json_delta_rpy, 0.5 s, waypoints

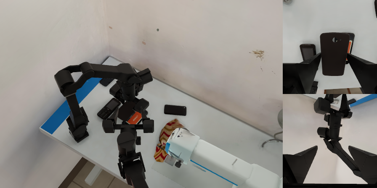R 174 68 253, 65 76 1, -76 65 -6, 86. L 251 178 63, -1 0 -100, 24 -97 0, 66. Camera -138 -379 1133, 37 44 -82, 77 -63 0

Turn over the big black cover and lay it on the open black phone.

{"right": {"position": {"x": 0.8, "y": -0.6, "z": -0.1}, "rotation": {"roll": -0.5, "pitch": 0.1, "yaw": 0.0}, "grip": 0.99}, "left": {"position": {"x": 8.8, "y": -37.5, "z": -38.5}, "rotation": {"roll": 0.0, "pitch": -0.4, "yaw": 0.1}, "grip": 0.74}}
